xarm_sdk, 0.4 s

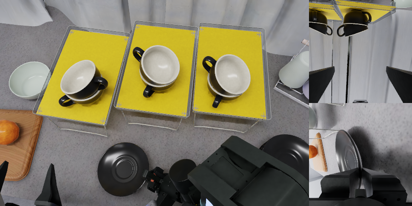R 263 27 40, 35 70 -62, -24 -57 -78, 5. L 241 234 289, 99 -10 -13, 9 99 -7, 90. Camera 149 -9 752, 43 1 -90, -2 -100 -2
right.set_servo_cartesian([263.4, 26.5, 40.1, -128.6, -1.6, -25.0])
right.set_gripper_position(51)
left.set_servo_cartesian([240.9, 233.8, 289.4, -150.9, 81.4, -156.5])
left.set_gripper_position(850)

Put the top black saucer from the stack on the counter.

right.set_servo_cartesian([254.3, 34.2, 29.6, -132.2, 0.1, -21.9])
right.set_gripper_position(0)
left.set_servo_cartesian([240.9, 233.8, 289.5, -150.9, 81.4, -156.5])
